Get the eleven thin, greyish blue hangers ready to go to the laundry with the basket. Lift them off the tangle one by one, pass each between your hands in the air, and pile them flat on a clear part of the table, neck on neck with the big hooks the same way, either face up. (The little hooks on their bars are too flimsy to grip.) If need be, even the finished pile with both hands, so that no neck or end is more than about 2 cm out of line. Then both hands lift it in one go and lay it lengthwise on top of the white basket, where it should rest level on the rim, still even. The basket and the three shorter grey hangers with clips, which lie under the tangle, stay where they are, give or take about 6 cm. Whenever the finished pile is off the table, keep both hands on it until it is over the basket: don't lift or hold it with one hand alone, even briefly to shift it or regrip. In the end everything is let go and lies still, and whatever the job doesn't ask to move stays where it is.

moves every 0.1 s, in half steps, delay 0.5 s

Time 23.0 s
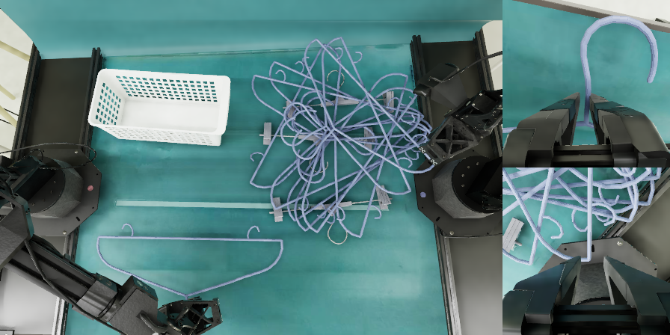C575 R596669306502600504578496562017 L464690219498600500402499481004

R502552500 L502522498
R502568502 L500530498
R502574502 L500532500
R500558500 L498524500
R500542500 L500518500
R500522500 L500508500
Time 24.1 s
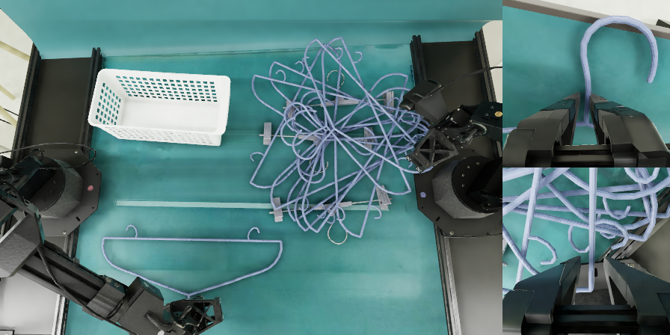C575 R596685306502600503578496562017 L464697218498600500402499481004

hold
R500500500500500500483 L500500500500500498514
R500500500500500500483 L500500500500500498513
R500500500500500500494 L502498500500500500509
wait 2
L502498498
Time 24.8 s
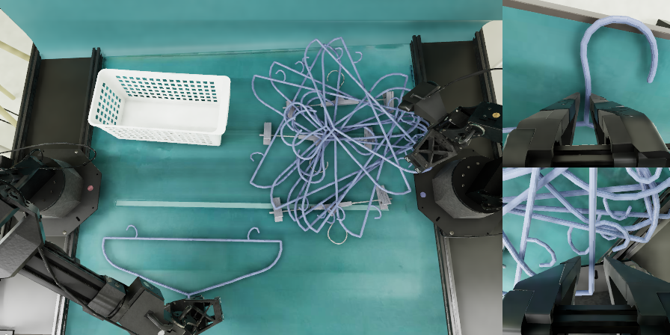C575 R597686306502600503579496562006 L464697218499600500402499481006

R500482500 L504478497500500498509
R500466500 L502458498500500498509
R497446505500496500498 L504432497500500498505
R492436512500492502498 L509412496
R488430512500486502498 L512406498
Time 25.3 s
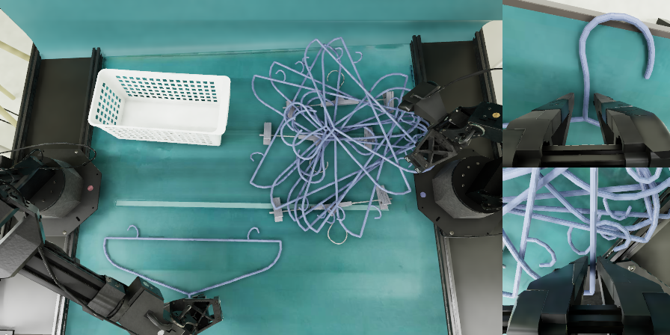C575 R597686306502600503579496562003 L464697219498600501402498481015

R484428511498482502498 L512406500497504496500
R471430506499478504498 L515406503497508496500
R464436501498476502498 L518406509497508496500
R453442491499474504498 L521408514497508496500
R446448484498474502498 L526408519497508496500
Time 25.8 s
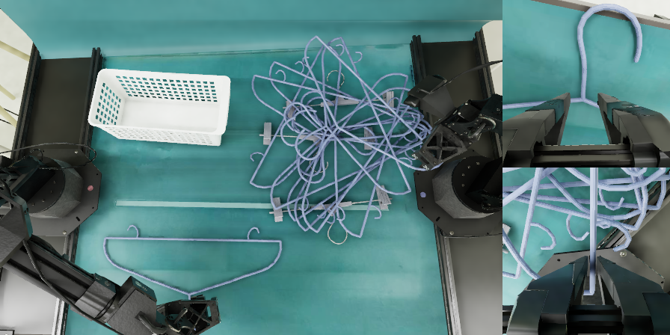C575 R597676306504600502576496565003 L463686219497600502402498481023

R440458475498476502498 L529410523497508496500
R436462472498478502498 L532410527497510496500
R435470468499480504498 L537416534497510496500
R434472466499482504498 L540418539497510496500
R434478462499484504498 L543424545497510496500
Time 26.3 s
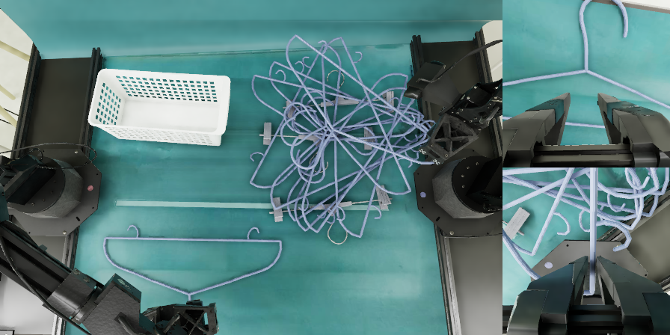C575 R592665306503600501565497576003 L464670220497600502401498487023

R434480462498484502498 L546428550497508496500
R433482460499486504498 L551438553497508496500
R431482460499486504498 L552444557498510498500
R433484458499486504498 L554456561500510498500
R433486458499488504498 L557470562500510498500
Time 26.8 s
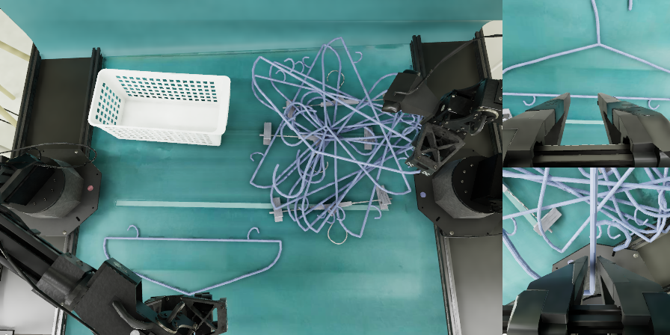C575 R579659299503600500553498585003 L471654227497600502400498497023

R433486458499488506498 L559480566500508498500
R435486457499488506498 L557486564500508500500
R453488468499492504498 L540492547
R460488473499494504498 L536496540500502500500
R463488475499494504498 L533498536500504500500
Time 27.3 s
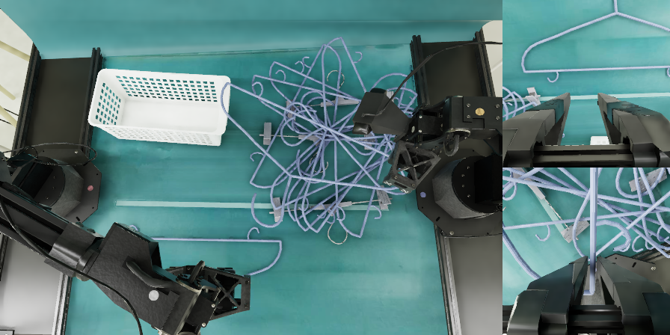C575 R567658292504600500545498589003 L480644237498600501400498506023

R462488473499494504498 L536500538500504500500
R467488476499496506498 L529498535
R471490477499496506498 L526500528500502498500
R474490481499496506498 L523498524
R476488482499496504498 L521500523
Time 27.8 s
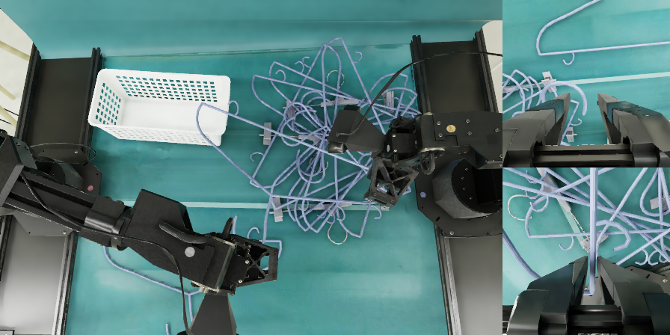C575 R557658286504600500539499592003 L489642248498600501401498512023

R479488484499496504498 L518500521500502500500
R479488484499496504498 L516500521
R479488484499496504498 L516498521
R481488483499498506498 L516498521
R485486485497498507498 L514498518
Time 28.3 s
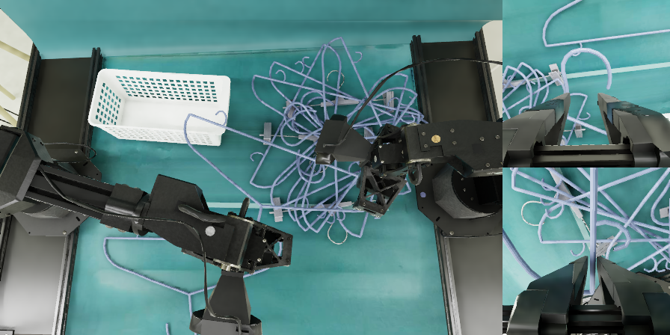C575 R553658283503600500537499593003 L494642252498600501401498514023

R488486488499498506498 L510496512
R490486492 L508496509
R490488492 L507498507
R490488492 L505498507
R490488492 L505496507
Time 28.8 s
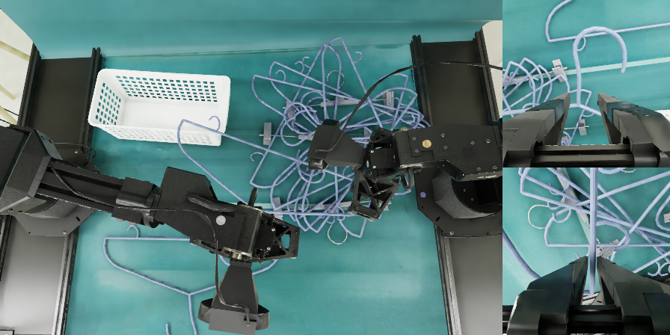C575 R550658281503600500536499593003 L496643255498600501401498515023

R495490495 L503498507
R497494496 L503498506
R498494498
R498494498
R500496500
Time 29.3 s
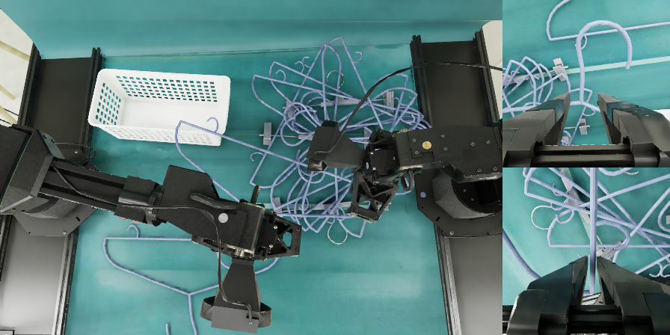C575 R549657280502600499535500594003 L497642255498600501401498515023

hold
hold
hold
hold
hold
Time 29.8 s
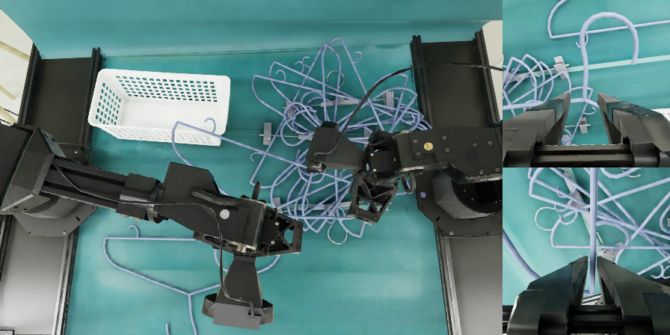C575 R549656280501600499535500594003 L497642256498600501401498515023

L501518504
L503536506
L502552508
L500558508
L497550505
L496538503
L494526501
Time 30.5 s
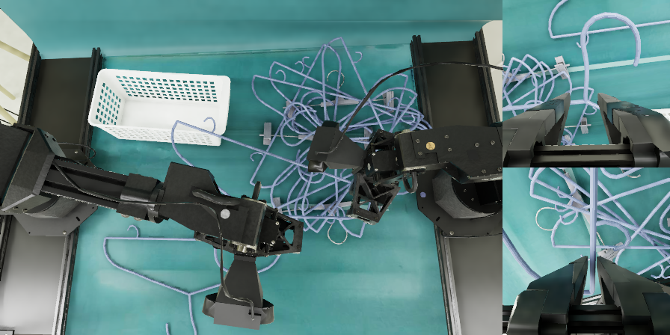C575 R549656280501600499535500594003 L498644256499600501401499515023

L494516501
L494510501
L494510501
L494510499
L494510501
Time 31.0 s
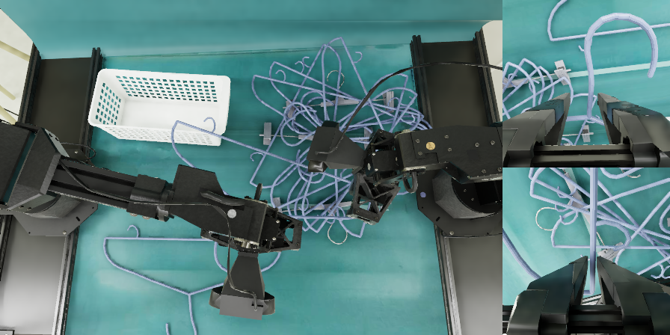C575 R549656280501600499535500594003 L498652257499600500401499515023

L496508499
L496504501500498502476
L498502500500498502477
L500500500500498500489
hold
hold
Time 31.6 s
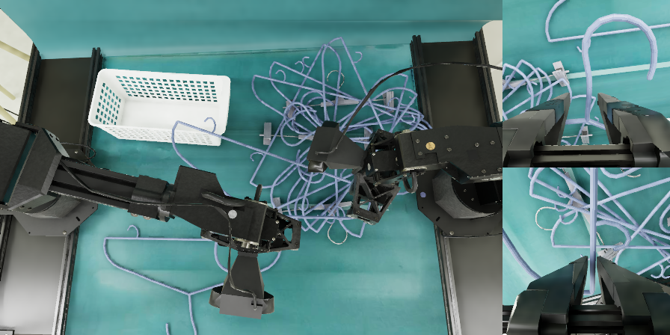C575 R549656280501600499535500594003 L498653257498600501401498515023

hold
R500500500498500500515
R500500500498500500515
R500500500500500500512
hold
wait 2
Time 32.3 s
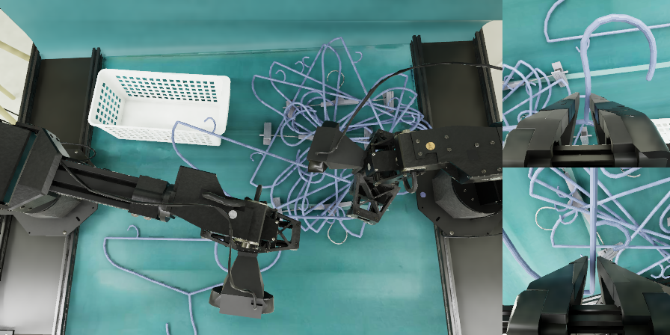C575 R549656280501600499535500594005 L498653257498600501401498514004

hold
R500474500 L500510498
R500448500 L500518500
R501448506500512500500 L487518484
R500464510500522502500 L474512470500496500497
R510484531502532500500 L460506451500494498497
R520492549502536502500 L448496432499496496497
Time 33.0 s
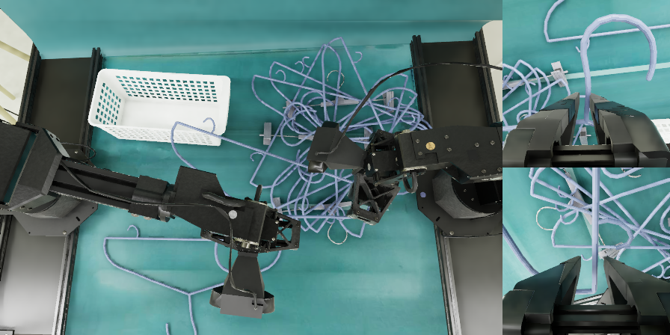C575 R549656279501600499535501594017 L498653258498600501401498514004

R528500562502536502500 L444494429499496496497
R533508567502534500500 L444500429499496496497
R533514567502530500500 L446504433499494496497
R535516567502528498500 L447506435499494496497
R535520565502526500500 L447510435499492496497
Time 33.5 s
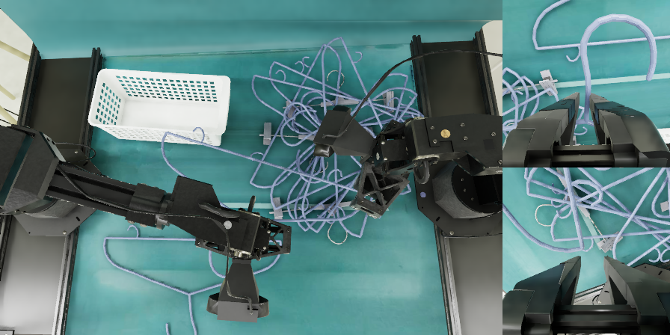C575 R551649284501600499549500587017 L492659252496600501400496509004

R533522565502524500500 L447514435499492496497
R532524563502522500500 L449520436499492496497
R532524563502522500500 L451524438497492496497
R534528563502524498500 L454530440497490496497
R532530563502524500500 L457536443497490496497
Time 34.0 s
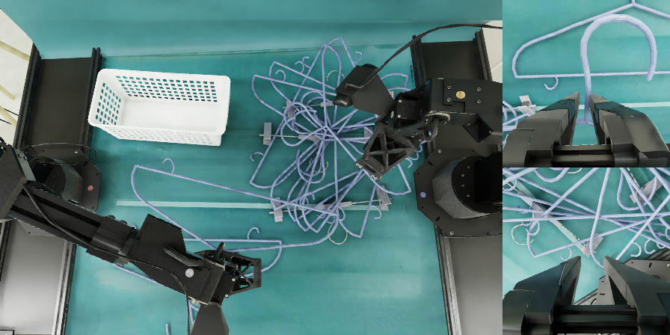C575 R558651297501600500567499575017 L481662240496600502400496502004

R532536561502524500500 L462544448497488496497
R531538557502524498500 L467552453499488496497
R519528537500516498500 L478540468500492498497
R516530530500516498500 L485542476500494500497
R513534526500516498500 L491544483500494500497
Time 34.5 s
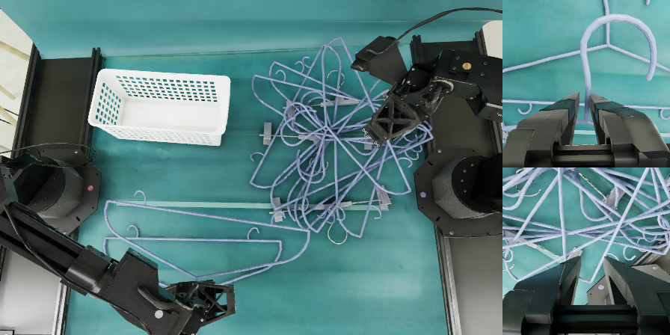C575 R566657312501600502580498559017 L470670227497600501400498491004

R515534528500516498500 L491546485500494500497
R512528522500514498500 L491536485500496500497
R509526515500514498500 L491530487
R506524509500512498500 L492526489
R503524507500512498500 L494522491
